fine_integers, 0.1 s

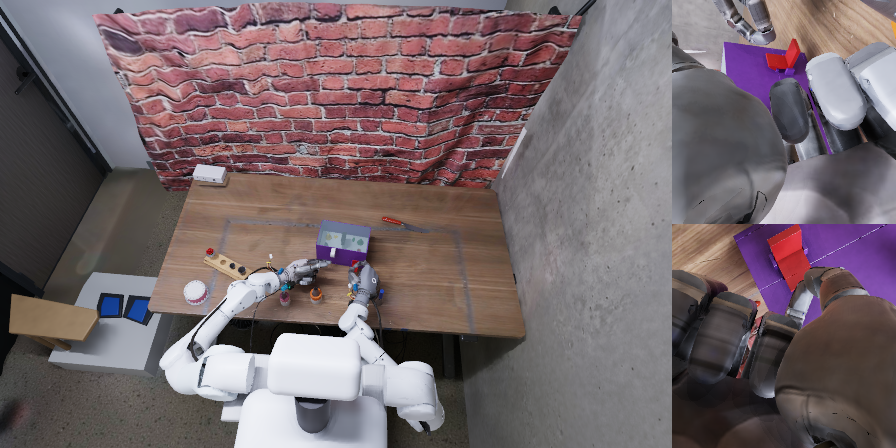R 527 -79 88, 62 43 -66, -57 82 0, 0, tips -50 -161 227, -51 -164 227, -28 -144 134, -8 -148 132, 10 -153 129. L 487 21 133, -10 -99 4, 49 -9 -87, 95, tips -80 113 217, -84 227 215, -32 146 134, -10 144 129, 6 152 117. Camera -191 -40 1440, 56 3 -83, 8 -100 2
52705,-7866,8803,-6939,22073,3110,0,-5041,-16063,22687,-5059,-16363,22698,-2838,-14444,13384,-814,-14827,13224,1035,-15316,12937,48728,2145,13307,6083,18933,-20298,9499,-8010,11328,21715,-8448,22744,21501,-3240,14569,13445,-1021,14391,12920,591,15162,11714

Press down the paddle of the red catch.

52677,-7962,8514,-6915,22078,3122,0,-5046,-16053,22693,-5057,-16359,22695,-2838,-14445,13384,-814,-14827,13224,1035,-15316,12937,48741,1851,13184,6128,18958,-20286,9500,-8010,11328,21715,-8448,22744,21501,-3240,14569,13444,-1021,14391,12920,591,15162,11714
